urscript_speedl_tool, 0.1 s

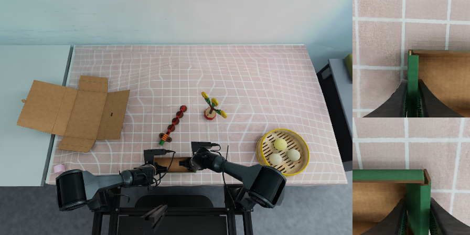R 77 997 130, -6 100 0, 100 6 2, 20. L -114 997 123, 1 97 26, 100 -2 2, 9. Camera 1016, 0 94 35, 100 0 0

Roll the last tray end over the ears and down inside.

speedl(in_tool([-0.004, 0.008, -0.001, -0.04, 0.02, 0.01]), a=5) # right
rq_move(229) # right
speedl(in_tool([0.002, 0.015, -0.001, 0.04, -0.01, -0.15]), a=5) # left
rq_move(255) # left
